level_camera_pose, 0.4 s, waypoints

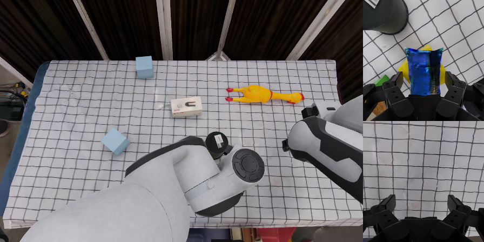R 400 684 178, 0 100 0, 100 0 1, 85. L 137 747 76, 0 100 0, 83 0 -56, 69. Camera 838, 1 93 37, 100 -1 0
R600671295500600500600500501085 L534687269500600500583500444069

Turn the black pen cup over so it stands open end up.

L529667273515599495584485448070
